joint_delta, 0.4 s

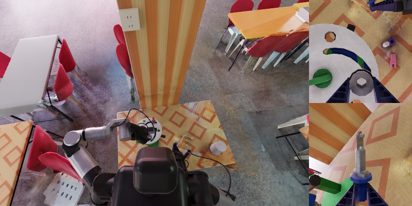R joints 11 -45 58 -112 82 50 68, 290 -180 125, 95 6 -31, -17 -70 -69, 16. L joints -78 67 -66 -126 87 57 93, 307 24 299, 7 -51 -86, -99 -13 0, 33. Camera 37 -32 1314, 48 2 -88, 0 -100 -2

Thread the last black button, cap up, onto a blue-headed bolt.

R465515542583638511560484 L500498500502500500501467
